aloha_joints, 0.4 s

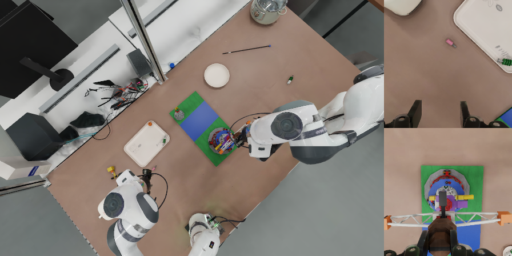R joints 20 9 44 -82 -8 90 -115, 302 -3 452, 3 1 -100, -2 100 0, 26. L joints 16 -22 -20 -129 -10 108 -46, 441 473 343, -2 -3 -100, 74 -68 1, 45. Camera 409 205 1181, 10 -9 -99, -68 -74 0
[0.278, -0.384, -0.350, -2.244, -0.174, 1.885, -0.797, 0.53, 0.356, 0.160, 0.772, -1.438, -0.148, 1.575, -2.008, 0.31]

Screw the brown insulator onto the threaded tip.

[0.278, -0.384, -0.350, -2.244, -0.174, 1.885, -0.797, 0.54, 0.350, 0.155, 0.772, -1.467, -0.144, 1.600, -2.008, 0.00]
